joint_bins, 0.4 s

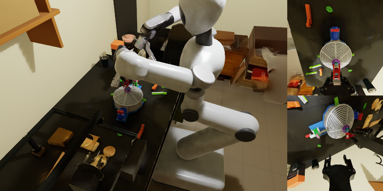R joints 110 55 -110 -114 -13 -9 50, 455 -110 243, 44 34 -84, 17 88 44, 53. L joints -113 18 122 -87 107 -41 37, 421 1 190, 0 -26 -97, 100 1 0, 27. Camera 44 879 976, 21 -69 -69, -96 -29 0

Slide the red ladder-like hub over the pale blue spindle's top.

128 128 128 128 128 128 128 196 130 128 129 128 128 129 126 0
